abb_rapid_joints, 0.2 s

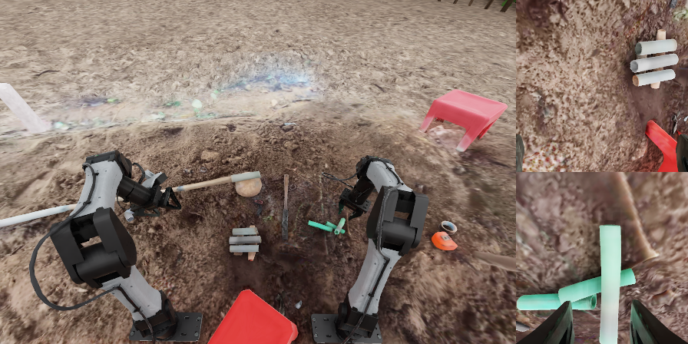R joints -15 121 98 -76 -7 21, 358 -339 93, -13 16 -98, -59 -80 -6, 39. L joints 23 101 90 -88 29 25, 298 302 201, 7 -50 -86, -3 -86 50, 96. Camera -90 8 835, 66 -1 -75, 1 -100 2
T_ROB_R: MoveAbsJ [-14.5,120.9,97.6,-76.3,-7.0,20.8], vmax, fine, tool0;
T_ROB_R: g_MoveTo 38.6;
T_ROB_L: MoveAbsJ [22.7,101.2,90.4,-87.9,29.1,25.4], vmax, fine, tool0;
T_ROB_L: g_MoveTo 96.0;

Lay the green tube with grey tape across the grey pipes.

T_ROB_R: MoveAbsJ [-14.5,123.4,97.3,-76.9,-6.9,20.8], vmax, fine, tool0;
T_ROB_R: g_MoveTo 39.2;
